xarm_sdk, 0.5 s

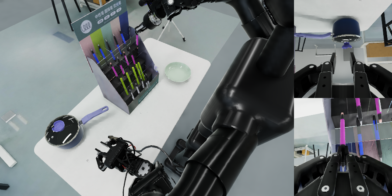R 576 -134 367, 68 -5 -73, 14 99 6, 9. L 365 413 209, 87 8 -49, -7 100 4, 30. Camera 103 451 860, 32 -45 -84, -82 -58 0
right.set_servo_cartesian([576.0, -134.4, 366.9, 174.9, 43.0, 168.8])
right.set_gripper_position(86)
left.set_servo_cartesian([364.7, 413.3, 209.0, 175.5, 60.6, 180.0])
left.set_gripper_position(293)

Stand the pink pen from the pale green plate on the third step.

right.set_servo_cartesian([573.9, -129.4, 290.7, 180.2, 36.2, 174.1])
right.set_gripper_position(0)
